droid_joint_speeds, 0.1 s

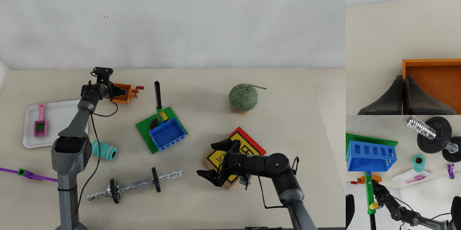R joints 2 68 -38 63 58 95, 232 -128 217, 29 75 -60, -84 49 21, 103. L joints -4 141 -113 -6 32 9, 610 247 39, 55 -9 -83, -15 -99 0, 3. Camera -2 -7 1046, 43 -1 -90, -2 -100 0

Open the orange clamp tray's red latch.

[0.00, 0.00, 0.00, 0.00, 0.00, 0.00, 0.00, -0.01, 0.02, -0.06, 0.02, 0.04, -0.03, 1.00]
